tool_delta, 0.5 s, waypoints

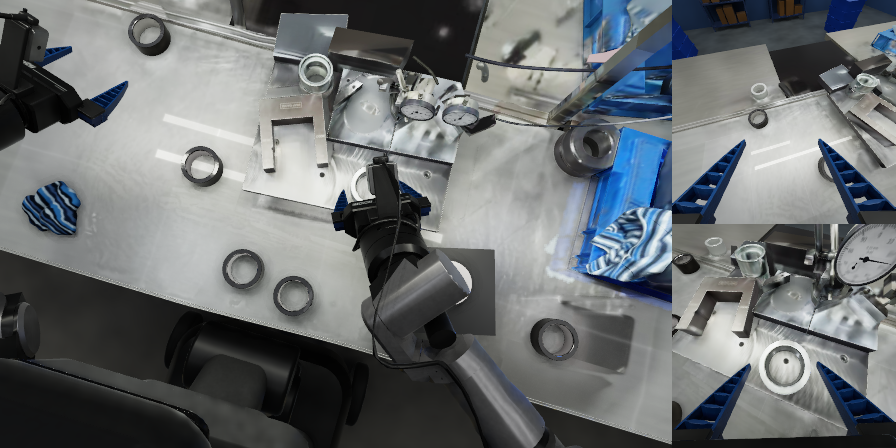R 62 759 161, -11 75 66, 98 0 17, 93. L -374 651 328, 41 59 70, 85 3 -52, 101. Camera 881, 0 99 14, 100 0 0

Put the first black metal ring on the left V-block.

R483406461532500465501
